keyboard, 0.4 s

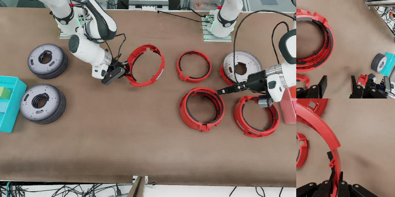R -106 886 444, 52 85 4, -78 50 -37, 10. L 325 718 281, -68 73 1, -68 -63 -37, 48. Camera 1056, 0 95 33, 100 0 0

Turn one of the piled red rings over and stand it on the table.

R> a11 f28 w7 k3 q11 j19 x10 L> d96 f53 s19 k4 e6 l19 x1
